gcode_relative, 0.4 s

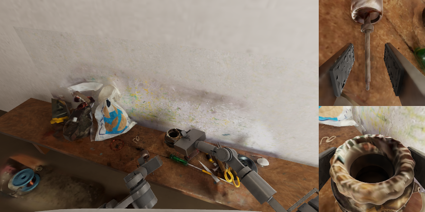R 641 -81 85, 67 63 -39, 69 -73 -1, 79. L 461 57 51, 60 -8 -80, 40 -83 38, 35. Base. Camera 59 0 809, 76 0 -65, 1 -100 0

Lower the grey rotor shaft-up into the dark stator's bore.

T1 G91 G1 X0.2 Y-3.7 Z-6.5 A0.0 B0.0 C0.0 S38.7
T2 G91 G1 X3.0 Y0.6 Z-8.6 A0.1 B0.2 C0.3 S30.6
